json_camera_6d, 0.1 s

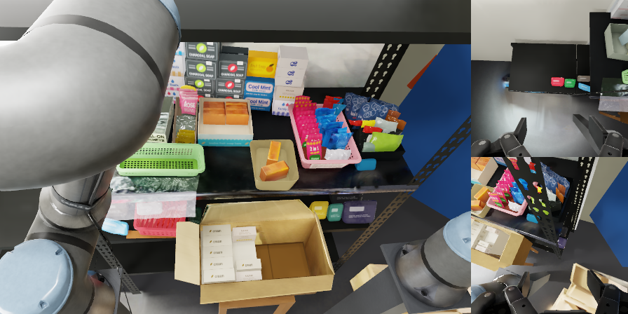R 634 -33 603, -32 30 90, 88 -24 40, 78. L -629 -99 451, -13 37 92, 99 -5 16, 83. Camera 725, 6 -62 -78
{"right": {"position": [0.634, -0.033, 0.603], "rotation": [-0.339, -0.922, 0.189, 0.884, -0.243, 0.399], "gripper": 0.078}, "left": {"position": [-0.629, -0.099, 0.451], "rotation": [-0.108, -0.927, 0.360, 0.985, -0.051, 0.163], "gripper": 0.083}}

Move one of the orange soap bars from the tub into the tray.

{"right": {"position": [0.618, -0.022, 0.594], "rotation": [-0.376, -0.908, 0.185, 0.856, -0.264, 0.444], "gripper": 0.073}, "left": {"position": [-0.614, -0.079, 0.444], "rotation": [-0.119, -0.910, 0.398, 0.984, -0.053, 0.172], "gripper": 0.077}}
